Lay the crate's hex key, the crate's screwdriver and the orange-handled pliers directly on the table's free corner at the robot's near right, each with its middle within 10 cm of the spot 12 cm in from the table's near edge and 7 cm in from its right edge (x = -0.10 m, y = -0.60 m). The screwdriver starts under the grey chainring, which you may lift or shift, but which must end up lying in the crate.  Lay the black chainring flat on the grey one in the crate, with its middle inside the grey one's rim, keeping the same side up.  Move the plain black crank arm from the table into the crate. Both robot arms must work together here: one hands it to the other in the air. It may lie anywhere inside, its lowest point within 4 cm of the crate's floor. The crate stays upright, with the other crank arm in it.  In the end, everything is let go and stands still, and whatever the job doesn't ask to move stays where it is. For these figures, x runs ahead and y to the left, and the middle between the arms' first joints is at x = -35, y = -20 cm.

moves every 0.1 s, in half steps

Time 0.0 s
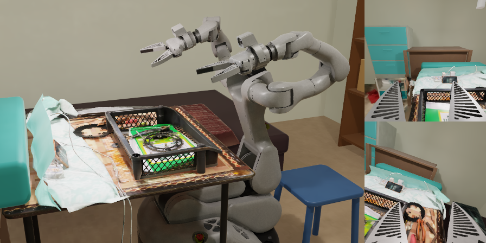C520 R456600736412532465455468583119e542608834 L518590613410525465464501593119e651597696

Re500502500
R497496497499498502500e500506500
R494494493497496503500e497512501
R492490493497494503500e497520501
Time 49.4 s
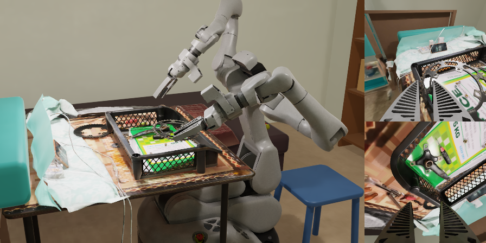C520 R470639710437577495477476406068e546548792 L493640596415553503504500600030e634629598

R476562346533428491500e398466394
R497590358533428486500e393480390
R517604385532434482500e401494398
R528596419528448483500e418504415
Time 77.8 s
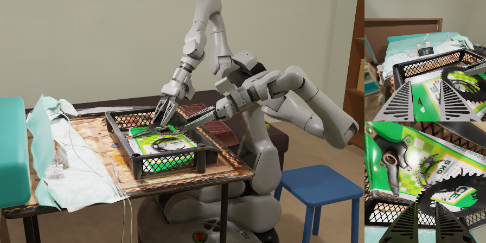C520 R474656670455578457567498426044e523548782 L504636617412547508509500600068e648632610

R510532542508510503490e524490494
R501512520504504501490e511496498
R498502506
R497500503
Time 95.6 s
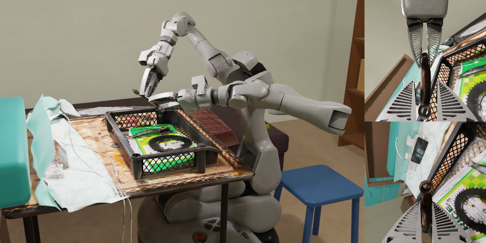C520 R461622657468568434539573556025e493576796 L471626647409522535539573557051e633612598

L494504498500500500491
L496500499500500500491
L498500499500500500483
L500500500500500500483
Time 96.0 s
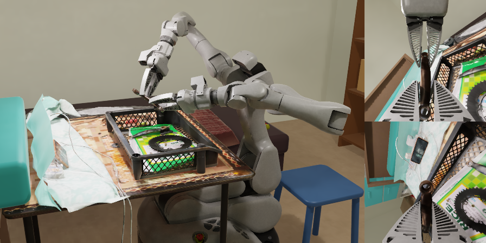C520 R461622657468568434539573556025e493576796 L470626647409522535539573557031e633612597

L500500500500500500483
L500500500500500500483
L500500500500500500484
L500502500500500500491
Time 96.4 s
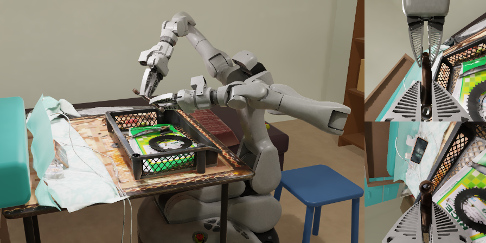C520 R462622657468568434539573556025e493576796 L470626646409522535539573557024e632612597

L500502500500500500491
L500500500500500500491
hold
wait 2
R499500502500500500532
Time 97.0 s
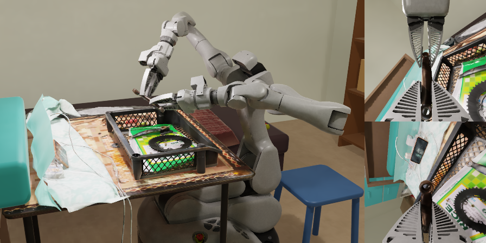C520 R462622657468568434539573556026e493576796 L470626646409522535539573557024e632612597

R499500502500500500532
R500500500500500500528
R502502501500500500506
hold
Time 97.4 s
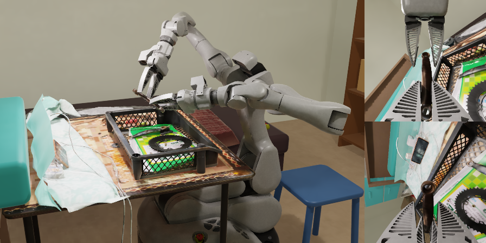C520 R461622657468567434539573556055e493576797 L470626647409522535539573557024e632612597

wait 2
R506492507
R510484512
R513478516
R515476516
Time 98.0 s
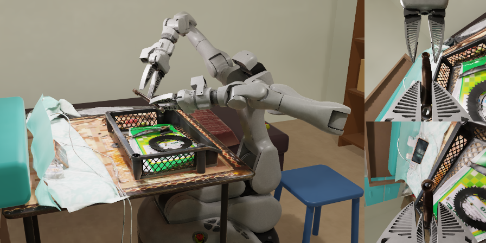C520 R463619659468568433539573556055e494576798 L470626647409522535539573557024e632612597

R515476516
R513476516
R510482512
R506490507
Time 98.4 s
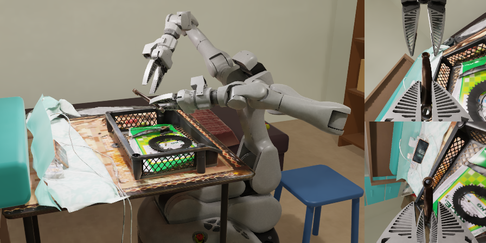C520 R466615662468567433538573556055e496575800 L470626647409522535539573557024e633612597

R501496503
hold
hold
L506506496505494498490
L512514492509490493490
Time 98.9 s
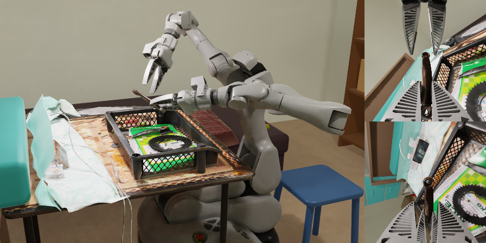C520 R466615662468567433538573556055e496575800 L471627647409522534539570559024e634612598

L519524483515482488490
L523530479520476486490
L526534475521472484490
L526532475521472484490
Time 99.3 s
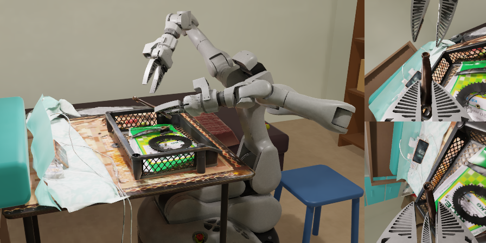C520 R466615662468568434539573556055e496575800 L475633643406528522534556575024e638612601

L528534476521474484490
L528534476521474484490
L526532475521472484490
L525534477521474484490
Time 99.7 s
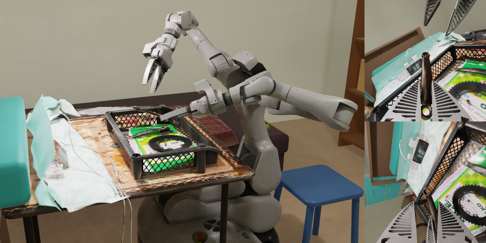C520 R466615662468568434539573556055e496575800 L481639638407535509524539589024e641610603

L526538482521476484490
L527538480523474485490
L527536480523474483490
L526534482523474483490e483496487
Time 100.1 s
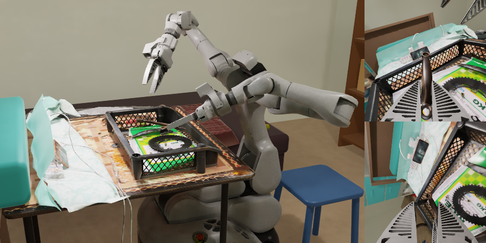C520 R466615662468568434539573556055e496575800 L487647634411546498509521597024e640607604

L524534481523474485490e478502484
L523528483520476486490
L521528482520476486490
L521532482522476487490
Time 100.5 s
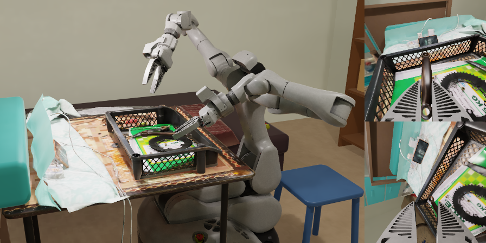C520 R466615662468568434539573556055e496575800 L492654630418556491493507600024e637606602

L517548483517482489490
L513558481511488493490e504514500
L510566484505494498490e512526502
L502558482
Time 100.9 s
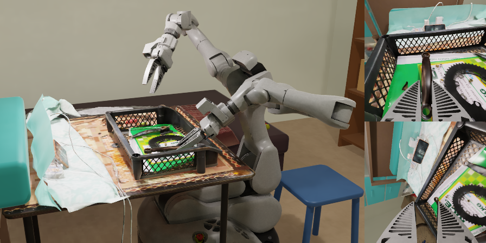C520 R466615662468568434539573556055e496575800 L495667627422561489486501599024e638608601

L500538489
L500518496
L498510499
L497512501e500520496
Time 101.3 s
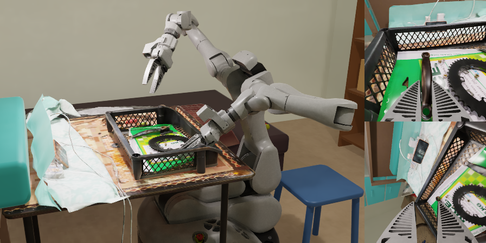C520 R466615662468568434539573556055e496575800 L495673626421561489486500599024e639610602

L497512501e498522495
L496500499499500502522
L498498499499500502522
L498498499500500500516
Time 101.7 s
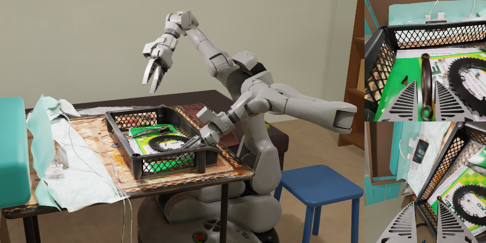C520 R466615662468568434539573556055e496575800 L495674626421560488486500599043e639612602

hold
hold
hold
hold
L499488502
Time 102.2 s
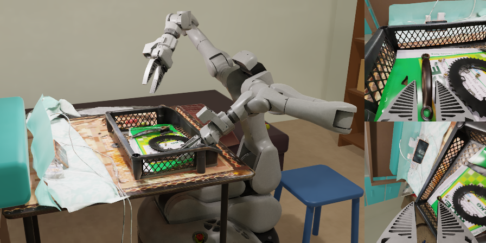C520 R466615662468568434539573556055e496575800 L495673626421560489485500599044e639612602

L499474502
L501470498
L501470498
L506450500
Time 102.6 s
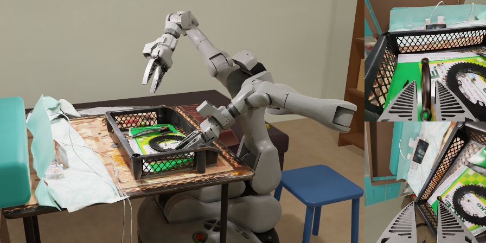C520 R466615662468568434539573556055e496575800 L495666626421560489486499599044e639611602

L511430504
L517422500
L520424499
L524424494e523474525
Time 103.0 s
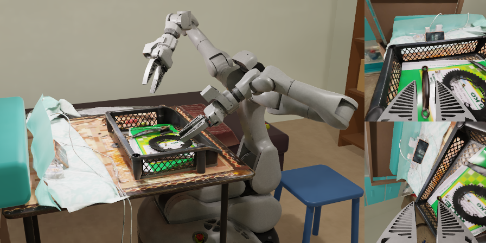C520 R466615662468568434539573556055e496575800 L499650627421560489486500599044e642609604

L524424492e527466531
L519468494
L508498496
L502506501
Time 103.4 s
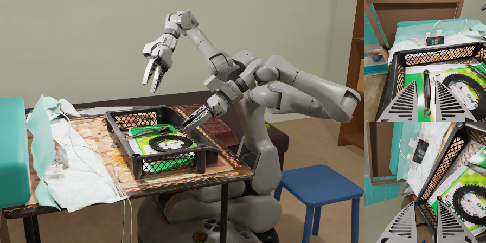C520 R466615662468568434539573556055e496575800 L501643626421560488485500599044e644605608

hold
hold
hold
hold
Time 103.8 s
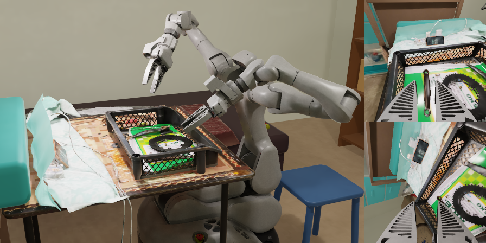C520 R466615662468568434539573556055e496575800 L501643626421560488486500599044e644605608

hold
hold
hold
hold
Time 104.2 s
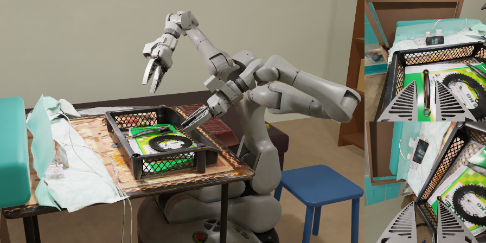C520 R466615662468568434539573556055e496575800 L501643626421560489486500599044e644605608

hold
hold
hold
hold
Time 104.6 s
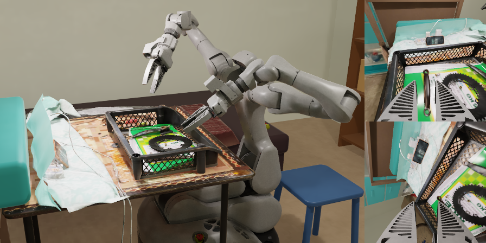C520 R466615662468568434539573556055e496575800 L501643626421560489486500599044e644605608

done
